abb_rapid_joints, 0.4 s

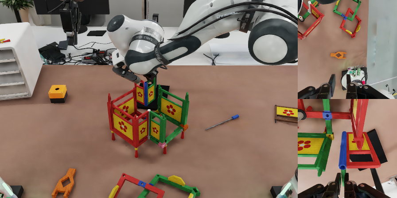R joints 72 30 -17 -89 -26 113 -71, 453 -15 235, 42 -33 -85, 64 77 2, 7. L joints -43 -17 -2 -104 -14 72 44, 223 223 504, -37 2 -93, -93 -2 37, 20. Camera -502 0 817, 81 -1 -59, 0 -100 1
T_ROB_R: MoveAbsJ [72.4,30.1,-16.8,-89.3,-25.6,113.0,-71.0], vmax, fine, tool0;
T_ROB_R: g_MoveTo 6.7;
T_ROB_L: MoveAbsJ [-43.1,-16.7,-2.0,-104.5,-13.6,71.6,43.5], vmax, fine, tool0;
T_ROB_L: g_MoveTo 20.3;

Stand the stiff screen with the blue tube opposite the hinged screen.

T_ROB_R: MoveAbsJ [72.6,28.6,-16.8,-91.5,-25.0,113.8,-71.0], vmax, fine, tool0;
T_ROB_R: g_MoveTo 0.0;
T_ROB_L: MoveAbsJ [-43.9,-22.0,-9.9,-114.1,-12.7,79.1,25.2], vmax, fine, tool0;
T_ROB_L: g_MoveTo 20.7;
